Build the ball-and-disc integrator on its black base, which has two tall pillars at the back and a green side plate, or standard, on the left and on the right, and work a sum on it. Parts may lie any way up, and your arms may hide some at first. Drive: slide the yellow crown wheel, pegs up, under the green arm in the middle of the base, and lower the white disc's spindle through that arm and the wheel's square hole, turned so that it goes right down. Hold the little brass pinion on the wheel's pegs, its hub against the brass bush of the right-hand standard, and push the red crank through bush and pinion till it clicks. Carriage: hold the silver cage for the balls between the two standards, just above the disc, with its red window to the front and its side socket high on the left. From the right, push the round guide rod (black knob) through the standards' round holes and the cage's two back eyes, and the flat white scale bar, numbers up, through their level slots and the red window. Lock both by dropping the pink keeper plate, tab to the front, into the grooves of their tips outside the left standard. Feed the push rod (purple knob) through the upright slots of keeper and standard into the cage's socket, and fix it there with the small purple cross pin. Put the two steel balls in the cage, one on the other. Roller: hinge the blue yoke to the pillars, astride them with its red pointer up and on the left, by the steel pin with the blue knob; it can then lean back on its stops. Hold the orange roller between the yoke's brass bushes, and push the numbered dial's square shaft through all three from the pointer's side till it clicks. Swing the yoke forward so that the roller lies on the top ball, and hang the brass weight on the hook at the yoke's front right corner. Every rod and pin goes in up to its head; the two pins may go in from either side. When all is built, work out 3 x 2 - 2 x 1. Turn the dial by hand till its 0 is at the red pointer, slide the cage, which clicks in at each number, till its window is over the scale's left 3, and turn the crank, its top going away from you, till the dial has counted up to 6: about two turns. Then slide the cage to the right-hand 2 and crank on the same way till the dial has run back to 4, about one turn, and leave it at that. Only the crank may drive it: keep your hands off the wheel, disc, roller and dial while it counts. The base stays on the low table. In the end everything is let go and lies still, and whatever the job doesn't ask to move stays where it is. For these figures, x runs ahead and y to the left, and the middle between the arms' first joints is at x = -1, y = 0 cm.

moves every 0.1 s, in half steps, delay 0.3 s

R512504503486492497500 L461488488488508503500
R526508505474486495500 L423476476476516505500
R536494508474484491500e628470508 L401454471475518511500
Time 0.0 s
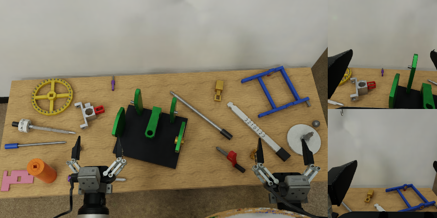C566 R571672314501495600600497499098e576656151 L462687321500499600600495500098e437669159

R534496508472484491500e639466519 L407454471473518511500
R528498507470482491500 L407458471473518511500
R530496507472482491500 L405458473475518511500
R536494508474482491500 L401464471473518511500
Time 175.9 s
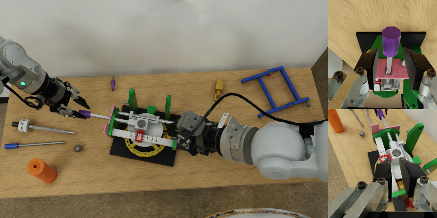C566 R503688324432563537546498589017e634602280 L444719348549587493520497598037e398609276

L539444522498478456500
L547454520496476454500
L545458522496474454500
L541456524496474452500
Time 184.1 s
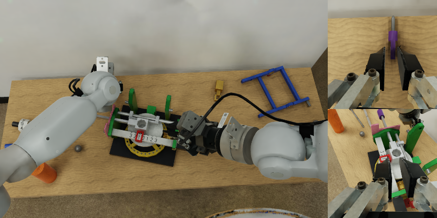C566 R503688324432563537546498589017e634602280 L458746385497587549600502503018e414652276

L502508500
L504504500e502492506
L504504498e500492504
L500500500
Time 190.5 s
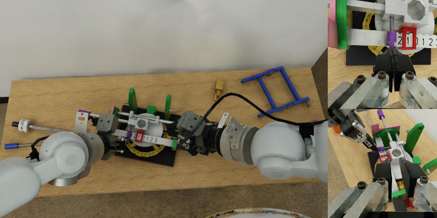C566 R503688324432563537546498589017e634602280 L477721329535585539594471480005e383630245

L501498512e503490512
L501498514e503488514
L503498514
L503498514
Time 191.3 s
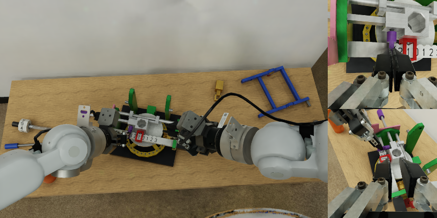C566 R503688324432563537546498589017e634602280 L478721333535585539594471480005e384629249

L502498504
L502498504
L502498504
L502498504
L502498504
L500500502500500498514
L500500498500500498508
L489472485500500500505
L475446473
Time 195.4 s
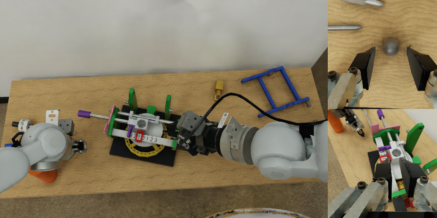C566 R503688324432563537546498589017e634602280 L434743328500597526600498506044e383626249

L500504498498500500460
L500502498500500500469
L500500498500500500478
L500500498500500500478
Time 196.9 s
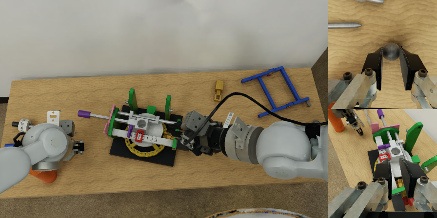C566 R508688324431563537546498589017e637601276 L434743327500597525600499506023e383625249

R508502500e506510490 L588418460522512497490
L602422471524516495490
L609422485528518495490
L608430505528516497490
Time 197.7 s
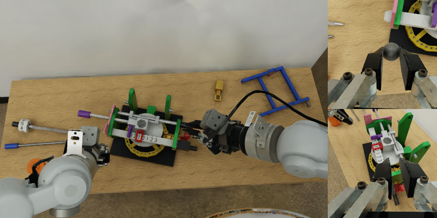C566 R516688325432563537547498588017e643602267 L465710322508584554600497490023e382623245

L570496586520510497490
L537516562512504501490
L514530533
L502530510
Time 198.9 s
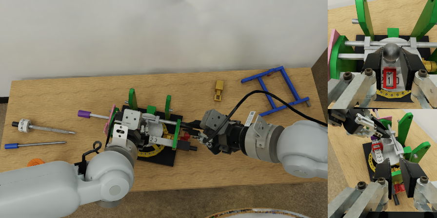C566 R516688325432563537547498588017e643602267 L486711339516572568598498479023e392635261

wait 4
L502508500
L502514500
L502518498
L502518496
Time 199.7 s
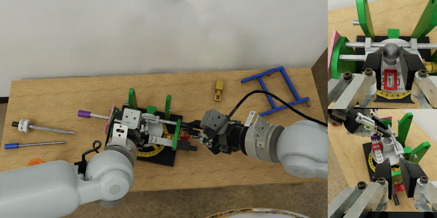C566 R516688325432563537547498588017e643602267 L486711340515571568598499479023e392636261

L502518496
L502518496
L502516496
L502510496
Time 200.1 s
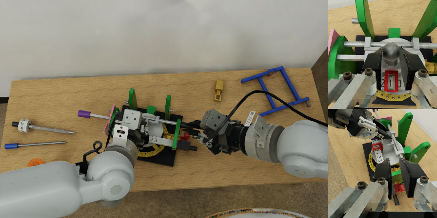C566 R516688325432563537547498588017e643602267 L486714340515571569598499479023e392637261

L502506498
L502504498
L500504498
L502502496
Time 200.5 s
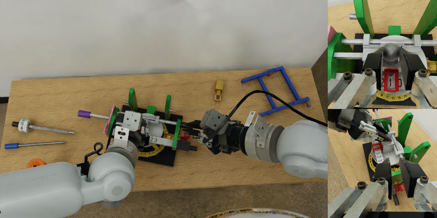C566 R516688325432563537547498588017e644602266 L486715340515571568598499479023e393637261

L500502496
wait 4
R546520510499492486500 L500500500500500500522
R591538520497484472500 L500500500500500500522
R620544540498486466527 L495480482500500500518
R618542538498484466527 L492458462500500500505
R616542538500484468519e507496482 L494458464
R618544538500486468505e504500490 L499468478
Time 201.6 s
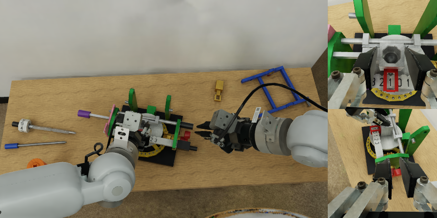C566 R529694326439574529535493593024e645600263 L486715339515572568598499479043e392637260

R616544536498486468500 L498484492
R614542534498484468500 L500492500
R616544534498484466500 L498496504
R617544532498484466500 L498496504
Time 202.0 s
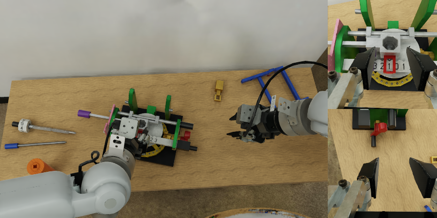C566 R552704331456587520519488597043e646598261 L485709333516572568598498479043e390635257

R617544532498484468500
R617544530496484468500e487498525
R619544530496484466500e485504527
R613544530498484468500
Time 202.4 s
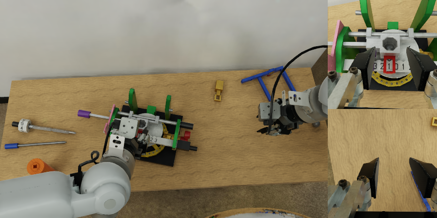C566 R572712336473595514504486599043e643595265 L485709333516572568598499479043e389634257

R613544528498482468500
R617548524496482466500
R615544524496484466500
R609542521498486468500e483518529
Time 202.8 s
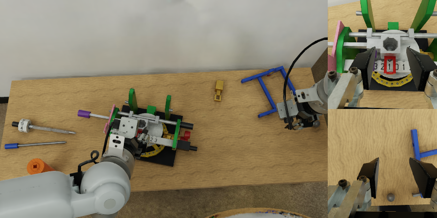C566 R598721343498599510485490598043e639595271 L485709333515571568598499479043e389634257

R591536516497488474500e489522519
R570530511497490482500
R545516512499492488500
R534512506498496492500
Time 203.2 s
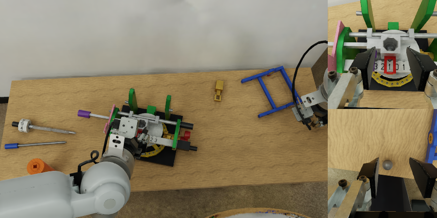C566 R619730346519598509473497596043e635596278 L485709333515571568598499479043e389634257

R516506503
R508502502
R504500500
R504500500
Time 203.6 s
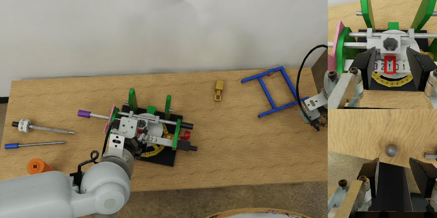C566 R625732348524597509469500595043e634598280 L485709333515571568598499479043e389634257

R504502500
hold
hold
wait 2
R506522502
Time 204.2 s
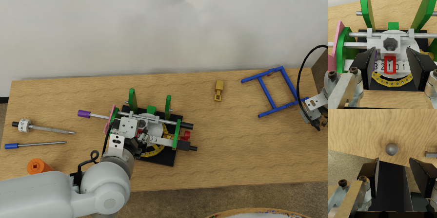C566 R625732348525597509469500595043e633598280 L485709333515571568598499479043e389634257

R510538502
R512540501
R508530504
R506524506
R504520504
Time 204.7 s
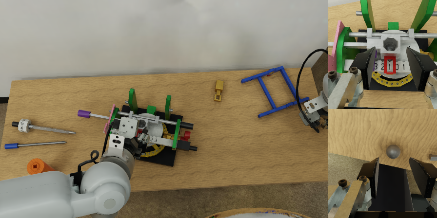C566 R627738348525596508468500595043e632601282 L485709333515571568598499479043e389634257

R502510502
R500508504
R498510506
R500514504
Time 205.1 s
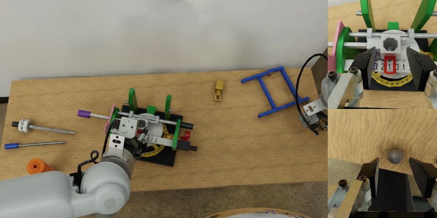C566 R629742349525596508468500595043e631603283 L485709333515571568598499479043e389634257

R502514502
R502512502
R498506502502502500460
R496500504502502500460
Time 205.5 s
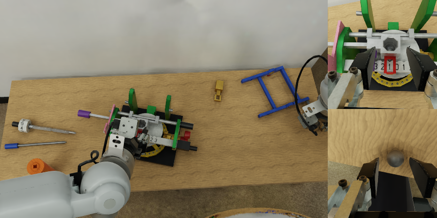C566 R629745349525596508468500595043e631605284 L485709333515571568598499479043e389634257

R494498502500500500468
R494500502500500500478
R496500502500500500478
R498498500500500502478
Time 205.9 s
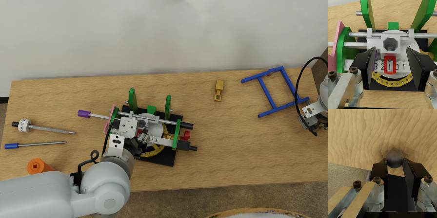C566 R630746349526596509469499595023e630606285 L485709333515571568598499479043e389634257

hold
hold
hold
hold
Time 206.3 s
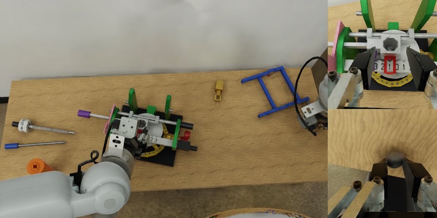C566 R629746349525596509469499595023e631605284 L485708333515571568598499479043e388632255

R498470500 L464464498498510504500
R496442500 L426428496498518508500
R458438502506486496490 L406404503502518508500
R418448496510474494490 L416408498500520508500
R379466486508464496490 L428422500500514508500
R371474486510460494490e492488508 L442436503502510506500
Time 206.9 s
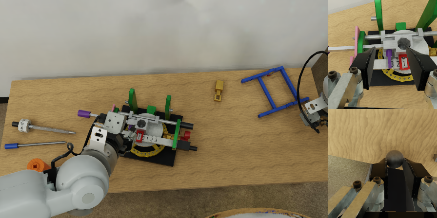C566 R628738350526596510468499595023e632602283 L475700332519574565595502470043e383625247

R365478483510460494490e485496513 L466458500502508502500
R363478481510462496490 L474474501502504502500
R363478483510460494490 L488490499
R367476485510460494490 L496496502
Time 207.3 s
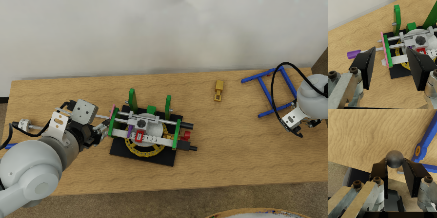C566 R603730349526593526443493582023e629596284 L461685332523575562591506460043e377613228

R367476485512460495490e456500538
R368476488512460495490e454506538
R367480481510460496490
R369478486510460494490
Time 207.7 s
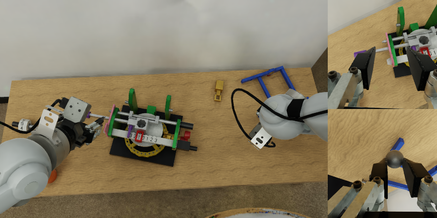C566 R580725347522589539425490565023e622594290 L460684332523575562591506459043e376612225

R373476486510462492490
R370474490512460495490e436514537
R372474490512460495490e442522531
R373480484510464494490
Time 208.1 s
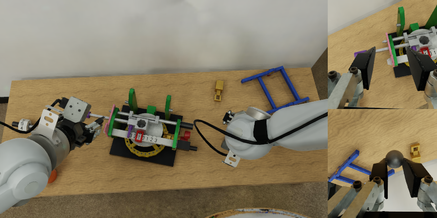C566 R549720344512584553408490537023e608595300 L460684332523575562591507459043e376612225

R369478486512462495490
R372476490512462495490e435522523
R374474492512462493490e449532518
R372478490512464495490
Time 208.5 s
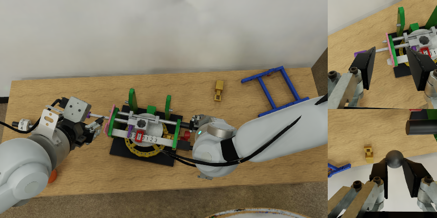C566 R526715342501579561401491512023e595596306 L460684332523575562591507459043e376612225

R372478492512462497490
R380478496512464495490e453532510 Le500488504
R420494502510476496490e482554507 Le500488504
R454522498502490500490
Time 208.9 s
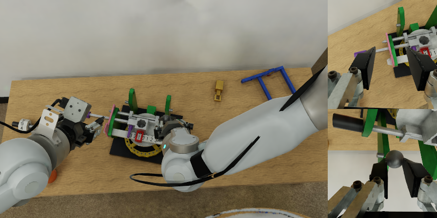C566 R497710339484573566402497480023e580600310 L460684332523575562591507459043e376612225

R484528497
R494518502e512546499
R502512502e518540499
R502508500
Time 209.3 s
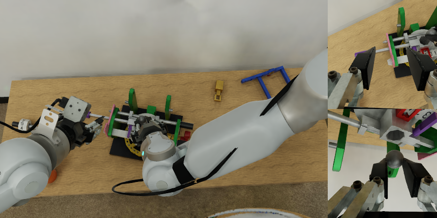C566 R485710339477570567405499469023e575606311 L460684332523575562591507459043e376611225

hold
hold
hold
hold
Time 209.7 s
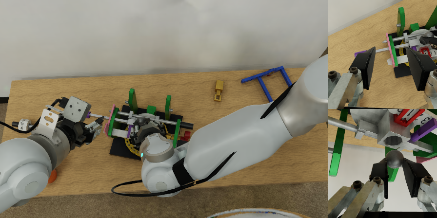C566 R485712339477571567405500468023e577611311 L460684332523575562591507459043e376611225

hold
hold
hold
R500510500
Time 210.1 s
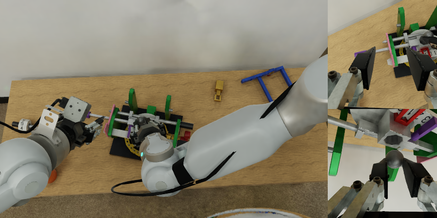C566 R485712339477570567405500468023e577611311 L460684332523575562591507459043e376611225

R502518500
R502520498
R502518498e514538497
R502516498e518544495
R504520498
R502516500
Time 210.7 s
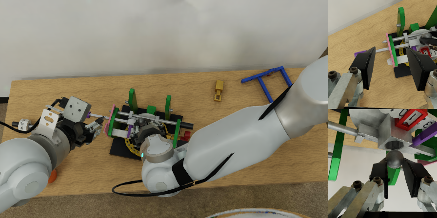C566 R484714339477570568405500467023e577614311 L460684332523575562591507459043e376611225

R500508502
Re504512498
Re506512498
hold
